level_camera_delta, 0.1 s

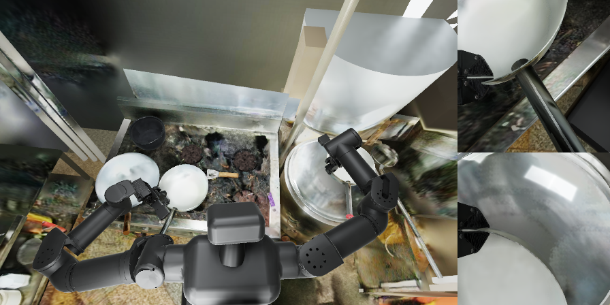R 562 1080 557, 22 97 9, 90 -23 37, 4. L -279 1120 393, 18 97 14, -74 23 -63, 4. Camera 1232, 2 85 52, 100 -3 0

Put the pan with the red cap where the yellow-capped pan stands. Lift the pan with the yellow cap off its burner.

R500500500500500500496 L530493505501507500496
